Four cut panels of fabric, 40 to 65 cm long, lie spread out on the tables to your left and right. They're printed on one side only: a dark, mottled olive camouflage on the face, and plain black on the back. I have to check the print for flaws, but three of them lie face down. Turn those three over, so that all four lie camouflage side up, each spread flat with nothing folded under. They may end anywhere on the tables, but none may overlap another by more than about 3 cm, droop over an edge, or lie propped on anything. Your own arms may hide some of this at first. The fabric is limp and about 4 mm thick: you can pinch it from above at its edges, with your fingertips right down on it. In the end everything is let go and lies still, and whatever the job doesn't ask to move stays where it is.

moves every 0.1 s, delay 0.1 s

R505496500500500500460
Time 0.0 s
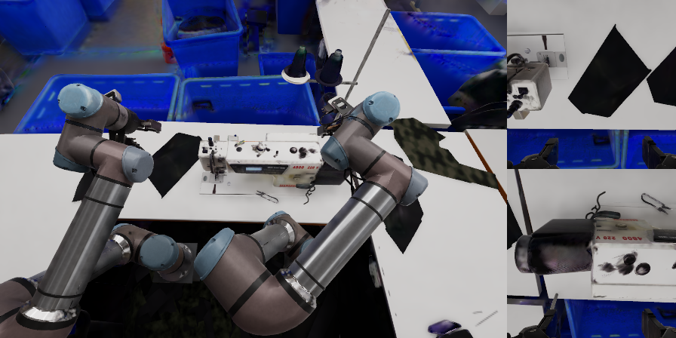C559 R574660384503587549400502502088 L406659387503587549400501504087

R510493499500500500460
R528487498500500500460
R544484497
R565490496499499501466
R581499494499498502481
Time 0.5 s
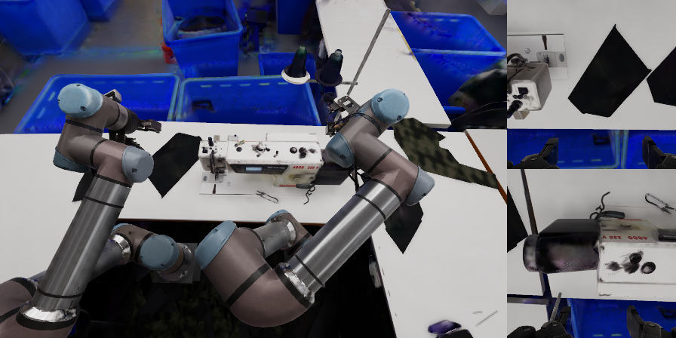C559 R581657383503587549400502502048 L406659387503587549400501504087

R591515494499497502494
R595529493498496503495
R593544493498495503500
R590555492498495504500
R584565493498494504500
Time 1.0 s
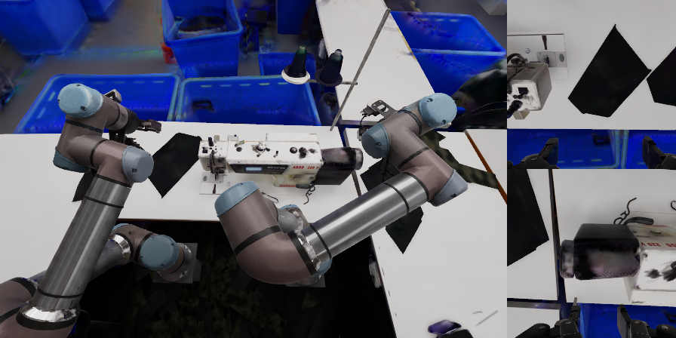C559 R608664381499588547400499498042 L406659387503587549400501504087

R579574493497494505500
R573581494497493505500
R567586494497493505500
R561591494497493505500
R556594495497493505500
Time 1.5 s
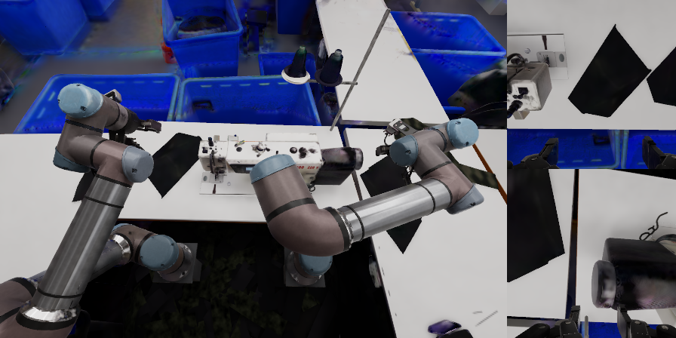C559 R631688379491589544401494491042 L406659387503587549400501504087

R550598495497493505500
R545600496497494505500
R539603496497494504500
R535604496497495504500
R529606497497495503500
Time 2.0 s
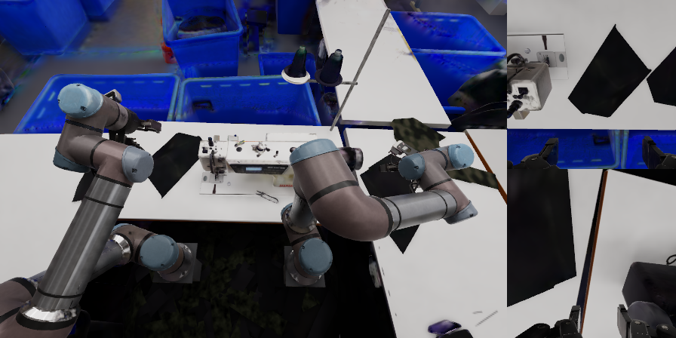C559 R646717378484590540402489485042 L406659387503587549400501504087

R525606497498496503500
R520601497498497502500
R516596498499498502500
R511583498
R508572498
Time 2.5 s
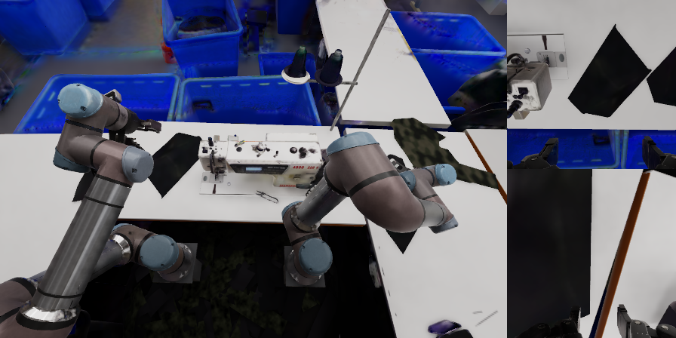C559 R653747377480590538403486482042 L406659387503587549400501504087

R505555499
R503541499
R502526499
R501516499
R500509499
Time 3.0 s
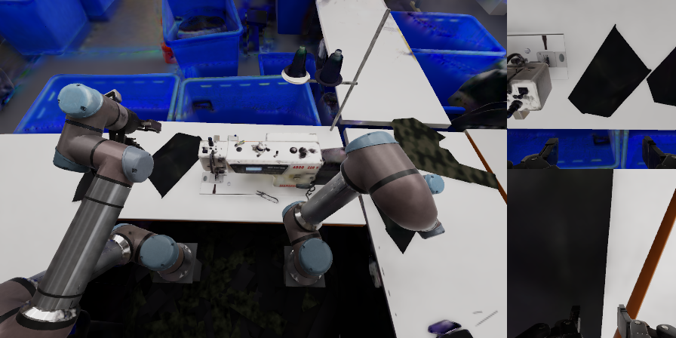C559 R654761377480590538403486481042 L406659387503587549400501504087

R500505499
R500503500
hold
hold
hold
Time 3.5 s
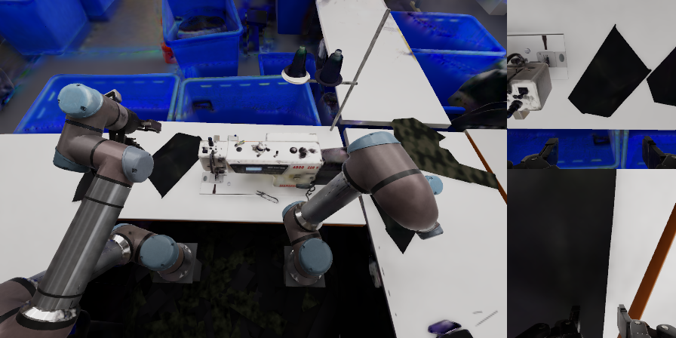C559 R654762377480590538403486481042 L406659387503587549400501504087

R499500499
R498500499
R497500499
R497500499
R497499499
R497499499
R497499499
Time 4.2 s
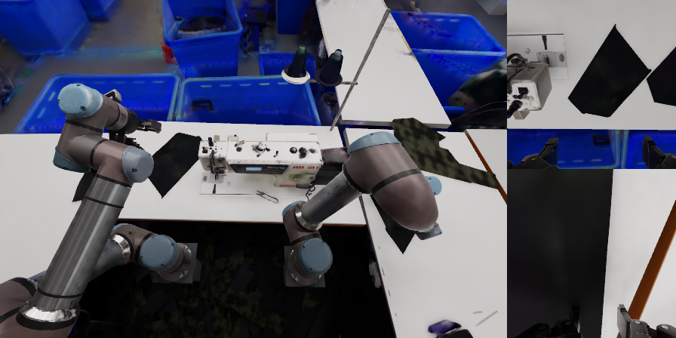C559 R653763377479590537403485481042 L406659387503587549400501504087

R497499499
R497499499
R498500500
hold
R500501500
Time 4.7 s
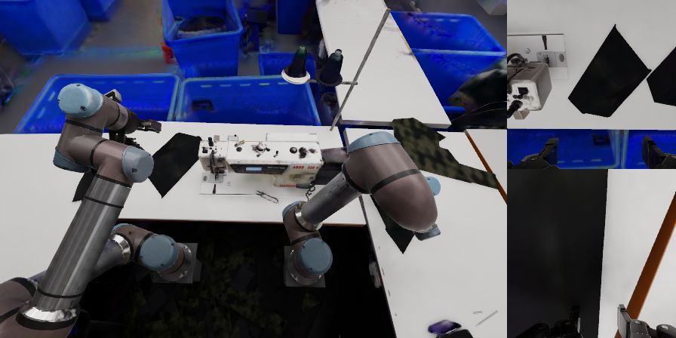C559 R652763377479590537403485481042 L406659387503587549400501504087

R500502500
R500502500
R500503500
R500504500
R500504500
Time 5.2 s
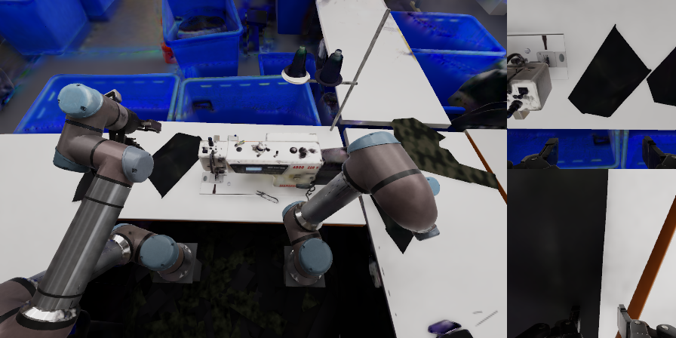C559 R652764377480590538403486481042 L406659387503587549400501504087

R500504500
R500504500
R500504500
R500500500
R500500500
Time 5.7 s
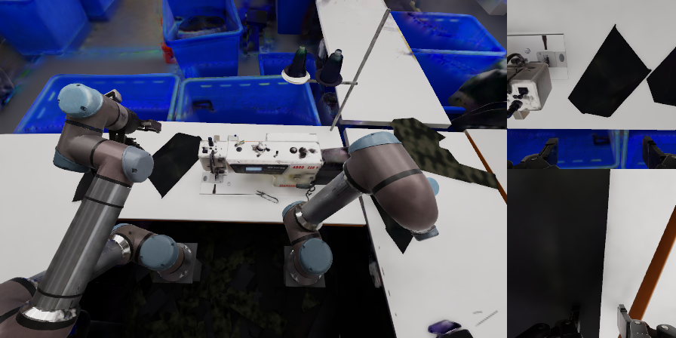C559 R652765377480590538403486481042 L406659387503587549400501504087

R500498500
R500497500
R499497500
R500496500
R500495500
R500495500
R501496500500500500460
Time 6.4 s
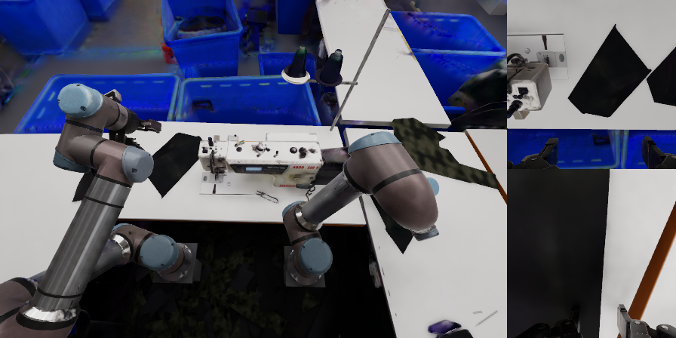C559 R652764376479590538403485481042 L406659387503587549400501504087

R501497500500500499460
R501498500500500499460
R501498500
R501498500500500500469
R501499500500500500484
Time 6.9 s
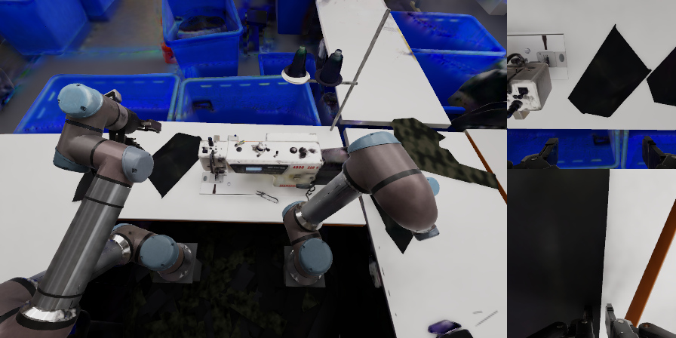C559 R652764376480590537403486481008 L406659387503587549400501504087

R500499500500500500492
R500500501500500500492
R498495498501500500492
R496491495502500501492
R490479485505501501492
R483469476508501502492
R476454466513505502492
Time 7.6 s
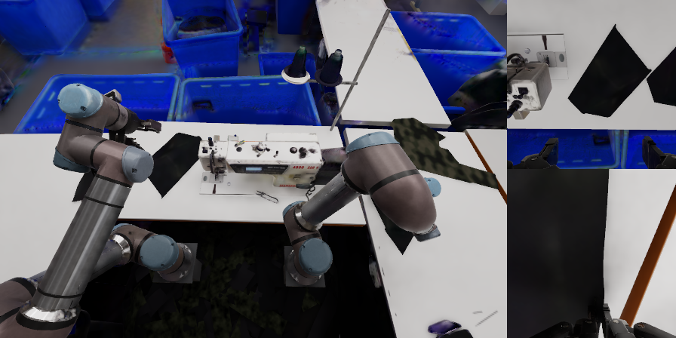C559 R651760374480589540403486481008 L406659387503587549400501504087

R471442459516508503492
R472429462516512502492
R476420468515514502492
R490416479512514501492
R503415487509513501492
